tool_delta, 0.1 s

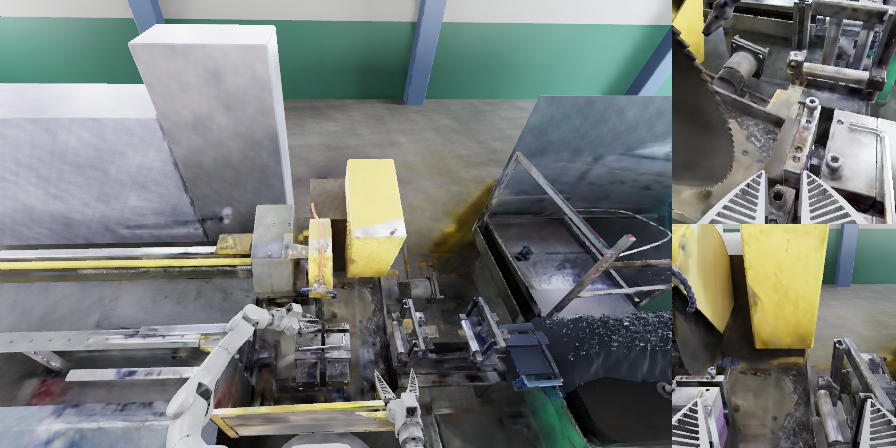R 229 1144 385, -4 38 92, 100 1 4, 119. L -65 1273 635, 72 64 25, 33 -1 -94, 25. Camera 1678, 1 71 70, 100 -2 0

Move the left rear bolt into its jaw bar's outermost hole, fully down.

L498495505494500507501
